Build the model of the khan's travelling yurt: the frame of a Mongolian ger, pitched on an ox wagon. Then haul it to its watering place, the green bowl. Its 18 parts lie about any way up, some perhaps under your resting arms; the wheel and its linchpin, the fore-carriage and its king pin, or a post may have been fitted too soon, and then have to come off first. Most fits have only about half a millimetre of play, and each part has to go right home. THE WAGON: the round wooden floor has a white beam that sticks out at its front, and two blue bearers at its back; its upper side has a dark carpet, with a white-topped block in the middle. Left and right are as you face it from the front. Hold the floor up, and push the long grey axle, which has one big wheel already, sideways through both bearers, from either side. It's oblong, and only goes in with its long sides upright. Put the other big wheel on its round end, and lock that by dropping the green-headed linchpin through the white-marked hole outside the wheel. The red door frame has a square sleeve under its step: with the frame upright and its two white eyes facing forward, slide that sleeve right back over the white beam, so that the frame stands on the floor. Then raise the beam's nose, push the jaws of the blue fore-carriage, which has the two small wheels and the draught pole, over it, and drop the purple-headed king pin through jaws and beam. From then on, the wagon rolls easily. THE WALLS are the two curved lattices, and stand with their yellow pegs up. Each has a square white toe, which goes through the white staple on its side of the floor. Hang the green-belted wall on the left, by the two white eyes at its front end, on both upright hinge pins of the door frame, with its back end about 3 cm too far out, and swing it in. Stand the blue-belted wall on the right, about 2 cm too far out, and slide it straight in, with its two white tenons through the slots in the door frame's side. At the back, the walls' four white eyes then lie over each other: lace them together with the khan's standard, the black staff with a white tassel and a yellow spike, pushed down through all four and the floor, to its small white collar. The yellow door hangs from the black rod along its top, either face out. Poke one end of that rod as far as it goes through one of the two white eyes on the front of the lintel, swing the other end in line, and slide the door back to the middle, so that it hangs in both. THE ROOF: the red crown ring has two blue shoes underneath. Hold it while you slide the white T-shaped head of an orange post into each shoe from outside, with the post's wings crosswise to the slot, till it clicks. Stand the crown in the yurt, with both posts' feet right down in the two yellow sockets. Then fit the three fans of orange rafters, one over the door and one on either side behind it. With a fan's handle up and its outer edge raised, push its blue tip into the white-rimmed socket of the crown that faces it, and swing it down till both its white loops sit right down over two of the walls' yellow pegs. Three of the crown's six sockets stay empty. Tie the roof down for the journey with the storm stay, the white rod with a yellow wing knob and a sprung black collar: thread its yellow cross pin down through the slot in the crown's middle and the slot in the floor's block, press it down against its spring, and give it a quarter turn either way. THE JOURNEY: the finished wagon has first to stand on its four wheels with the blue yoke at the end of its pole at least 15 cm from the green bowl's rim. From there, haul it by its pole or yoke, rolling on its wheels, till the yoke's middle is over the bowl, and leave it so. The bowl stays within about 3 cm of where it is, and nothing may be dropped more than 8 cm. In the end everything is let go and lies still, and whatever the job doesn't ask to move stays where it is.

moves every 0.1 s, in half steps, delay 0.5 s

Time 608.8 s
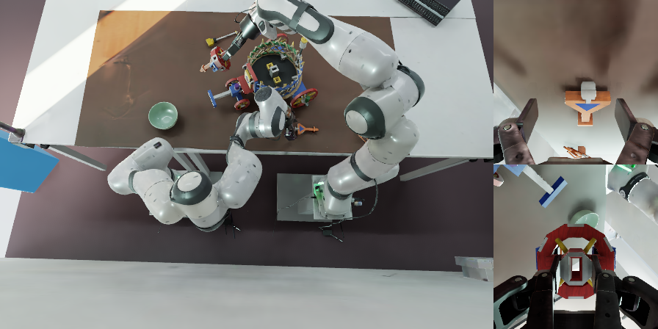C577 R477711407434571473481450415035e587653326 L556783360550586494508502600081e462692267

L524524524506498502500
L522520524506498502500
L522518524506498502500
L522518522506498502500
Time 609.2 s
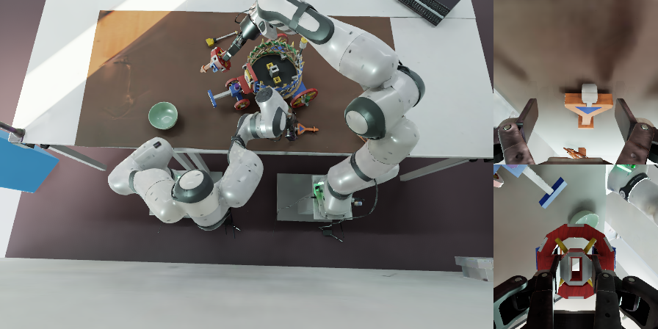C577 R477711407434571473481450415035e587652326 L558785359551586494508503600081e463692268

L522518522506498502500
L518518520506498502500
L512514516
L508508510
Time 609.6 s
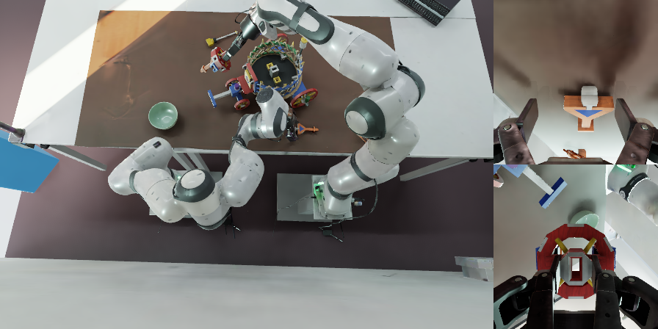C577 R477711407434571474481450415035e587652326 L558785360551586494508503600081e464693268

L504500502
L502494498
L500492496
L498492496
